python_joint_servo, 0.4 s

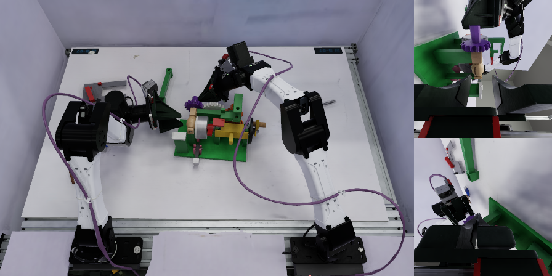R joints 24 143 121 -30 -43 52, 473 50 90, 12 80 -58, -17 -56 -81, 0. L joints -3 129 55 74 79 -89, 378 114 117, 15 -99 0, -1 0 100, 49. Camera -155 3 955, 48 2 -88, 0 -100 -2
right.servo_j([0.415, 2.502, 2.106, -0.523, -0.745, 0.900])
right.gripper.move(0.000)
left.servo_j([-0.055, 2.251, 0.968, 1.285, 1.372, -1.551])
left.gripper.move(0.049)

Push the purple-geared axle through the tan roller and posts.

right.servo_j([0.430, 2.460, 2.091, -0.548, -0.765, 0.909])
